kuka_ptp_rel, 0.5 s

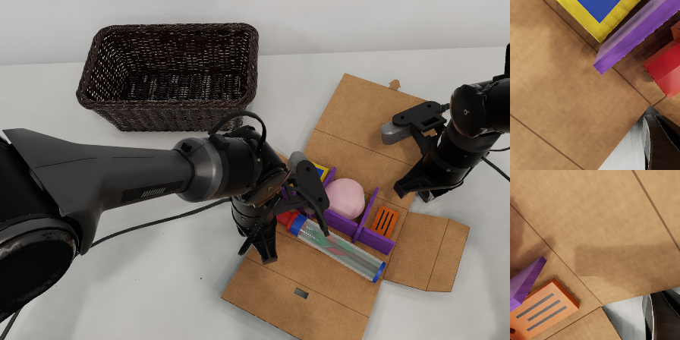R joints 13 112 -55 0 38 -13, 311 -232 13, -1 0 -100, 41 -91 0, 0. L joints -48 117 -67 10 40 18, 262 37 15, 9 4 -100, -96 -28 -9, 0. Camera 6 11 625, 50 4 -86, -1 -100 -5

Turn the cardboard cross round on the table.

R: PTP_REL {A1 -1.06, A2 5.12, A3 -9.39, A4 0.17, A5 4.14, A6 -11.70}
L: PTP_REL {A1 -2.90, A2 0.86, A3 -1.94, A4 -3.02, A5 2.47, A6 -15.57}
